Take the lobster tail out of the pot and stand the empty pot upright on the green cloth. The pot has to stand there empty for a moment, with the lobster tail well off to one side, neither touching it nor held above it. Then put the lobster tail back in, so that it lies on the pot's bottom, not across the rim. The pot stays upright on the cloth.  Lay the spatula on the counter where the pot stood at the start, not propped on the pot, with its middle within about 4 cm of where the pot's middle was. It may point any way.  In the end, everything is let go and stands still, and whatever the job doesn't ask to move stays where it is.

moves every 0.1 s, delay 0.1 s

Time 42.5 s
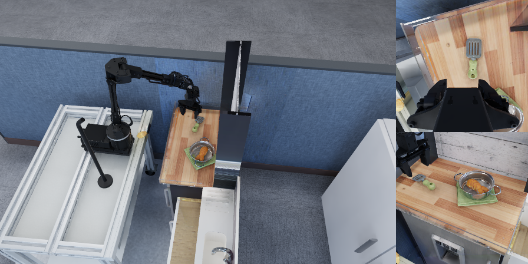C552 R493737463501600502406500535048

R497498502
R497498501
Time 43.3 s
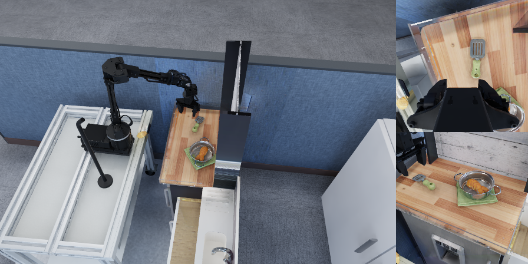C552 R491736464500600502406500535048

hold
hold
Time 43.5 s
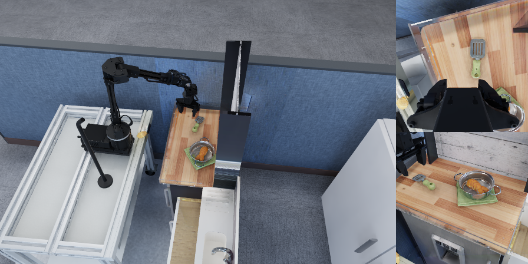C552 R491736464500600502406500534048

hold
hold
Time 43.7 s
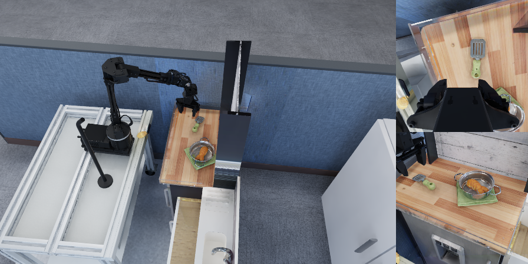C552 R491736464500600501406500534048

hold
hold
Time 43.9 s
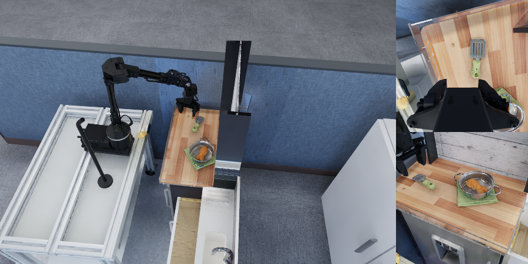C552 R491736464500600501406500534048

hold
hold
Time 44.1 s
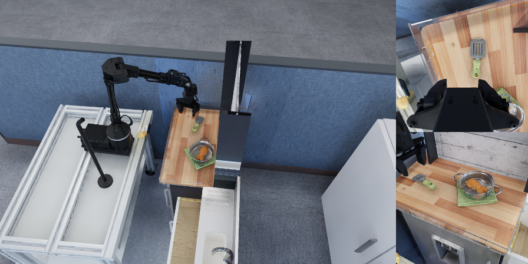C552 R491736464500600501406500534048

hold
hold
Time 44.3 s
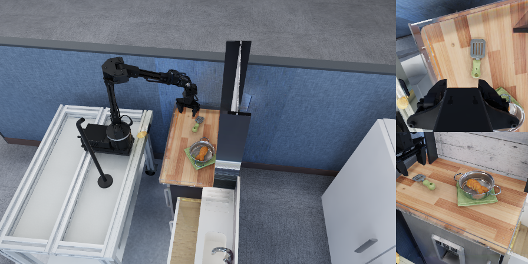C552 R491736464500600501406500534048

done
